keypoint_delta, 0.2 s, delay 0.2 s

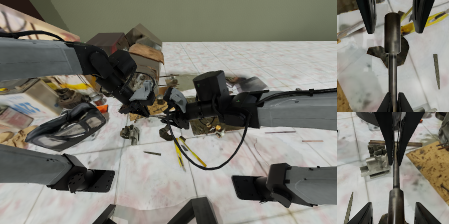R -17 300 219, -86 48 16, 18 -2 98, 40. L -94 306 237, 54 83 -13, -21 -1 -98, 8. Camera 464, -1 78 63, 100 2 0

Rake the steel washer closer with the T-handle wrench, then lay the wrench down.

R491501502504508507506510498 L500499500503499507500499492
